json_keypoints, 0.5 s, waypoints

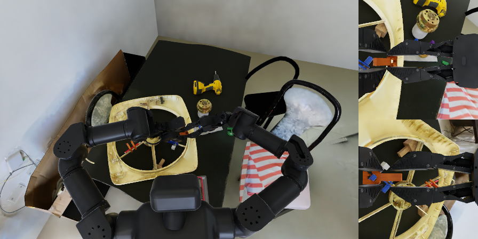R 479 -72 211, 6 73 -68, 92 24 33, 24. L 462 -36 234, 41 -43 -81, -91 -24 -34, 29. Camera -105 -22 1185, 57 -1 -82, -4 -100 -2
{"right": {"points": [471.8, -159.5, 293.0, 458.6, -77.3, 203.8, 498.6, -67.0, 218.1]}, "left": {"points": [412.9, 15.4, 330.4, 440.0, -41.4, 225.3, 485.0, -29.7, 242.2]}}

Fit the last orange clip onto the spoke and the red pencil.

{"right": {"points": [472.1, -159.5, 293.1, 469.6, -74.6, 207.6, 488.1, -69.8, 214.2]}, "left": {"points": [411.7, 14.0, 329.9, 452.0, -38.3, 229.2, 470.2, -33.7, 236.1]}}
